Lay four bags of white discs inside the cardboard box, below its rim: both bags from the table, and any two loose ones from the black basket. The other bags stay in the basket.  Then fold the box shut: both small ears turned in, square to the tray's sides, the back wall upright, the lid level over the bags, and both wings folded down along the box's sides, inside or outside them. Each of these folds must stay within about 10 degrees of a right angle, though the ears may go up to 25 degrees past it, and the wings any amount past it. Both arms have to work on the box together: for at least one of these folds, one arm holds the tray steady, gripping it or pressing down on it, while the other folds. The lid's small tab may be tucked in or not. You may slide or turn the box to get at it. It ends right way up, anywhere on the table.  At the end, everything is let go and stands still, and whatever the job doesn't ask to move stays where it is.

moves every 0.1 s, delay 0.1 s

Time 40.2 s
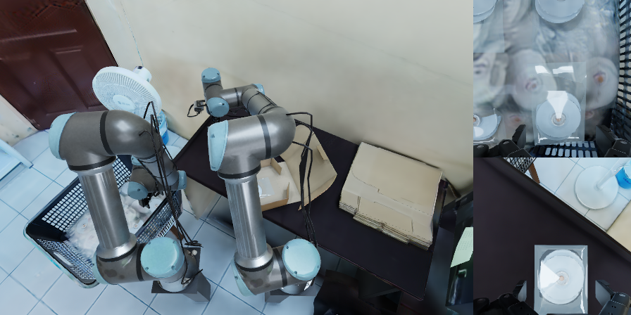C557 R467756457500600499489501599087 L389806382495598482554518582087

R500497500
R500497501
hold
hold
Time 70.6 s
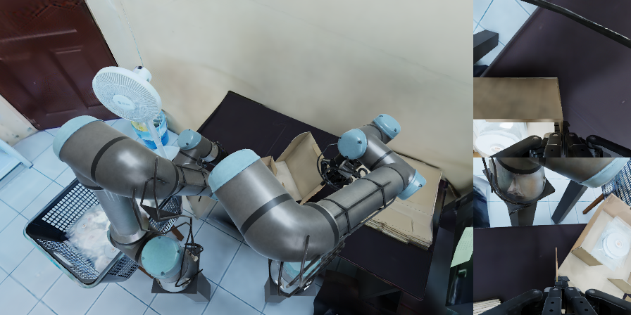C557 R570726364464593490424477561003 L490754399551585514473500596003

hold
hold
R497499502495512499498
R494498505491525497498
R491498509484542495498
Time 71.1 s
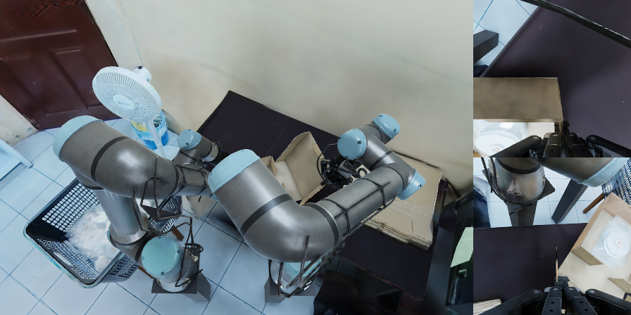C557 R570726364464593490425478563003 L490754399551585514473500596003

R489498513479555494498
R490498517475564493498
R492499519473569492498
R501491519472560498498
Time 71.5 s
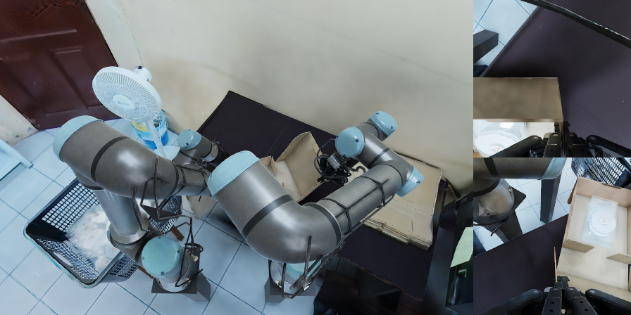C557 R568725367464593491457492590003 L490754399552585514473500596003

R509483518473550505498
R504469512480534508498
R497457507486521509498
R480455498494512502498
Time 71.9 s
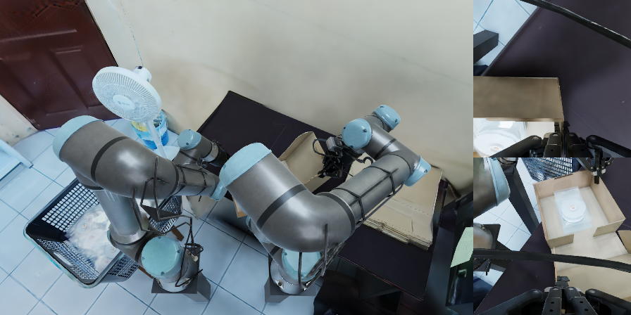C557 R569722371457590488499513599003 L490754399551585514473500596003

R466456491499506495498
R453463487503503488498
R446468484505501482498
R442476482506500479498
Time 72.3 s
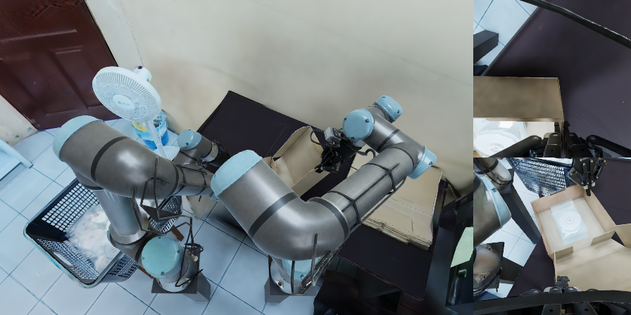C557 R562712370458590489506516599003 L490754399551585514473500596003

R440482481507500477498
R443487482507500478498
R447491483507500478498
R461494487505500484498
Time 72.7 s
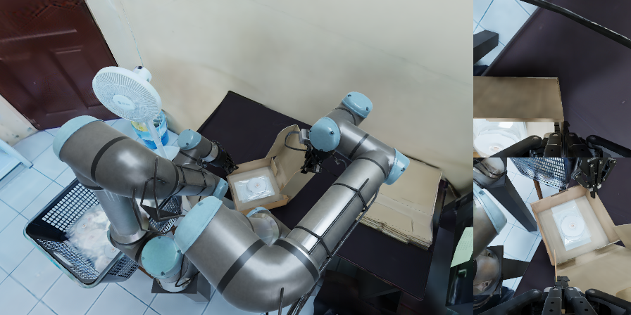C557 R548707366475597493509510599003 L490754399551585514473500596003

R475496491504500489498
R486497495502500494522
R494498497501500497522
R497498499501500499522
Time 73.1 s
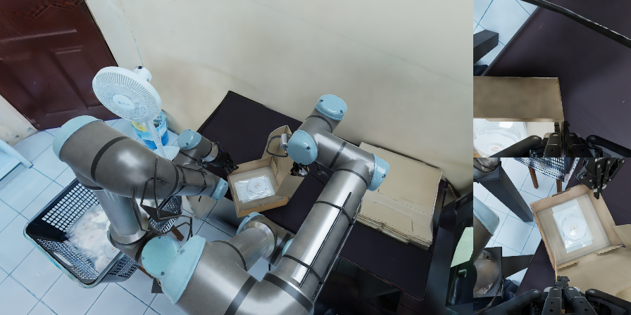C557 R540706364486599496510506599003 L490754399552585514474500596003

R499498500501500499522
R500499500500500500514
hold
hold
